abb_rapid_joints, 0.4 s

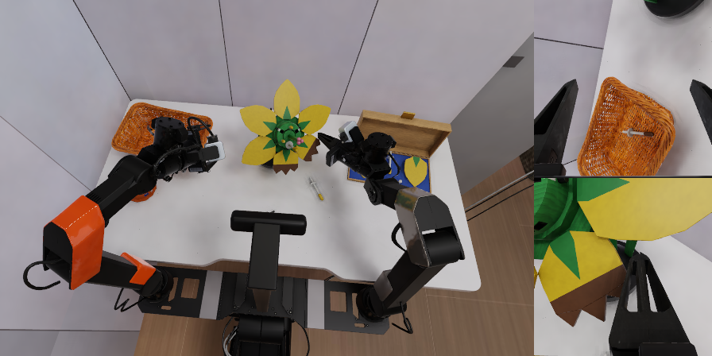R joints 15 99 -50 -39 31 -8, 410 -127 184, 66 72 -20, 74 -68 0, 0. L joints -26 82 -71 20 -1 61, 332 173 219, 72 -37 -59, -69 -24 -69, 88. Camera -106 -4 889, 46 2 -89, 8 -100 1
T_ROB_R: MoveAbsJ [15.3,99.4,-49.8,-38.8,31.2,-7.7], vmax, fine, tool0;
T_ROB_R: g_MoveTo 0.0;
T_ROB_L: MoveAbsJ [-26.2,82.1,-70.6,20.5,-0.9,60.5], vmax, fine, tool0;
T_ROB_L: g_MoveTo 88.3;

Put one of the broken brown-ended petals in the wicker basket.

T_ROB_R: MoveAbsJ [23.1,97.9,-32.4,-55.2,23.9,-6.5], vmax, fine, tool0;
T_ROB_R: g_MoveTo 0.3;
T_ROB_L: g_MoveTo 89.3;
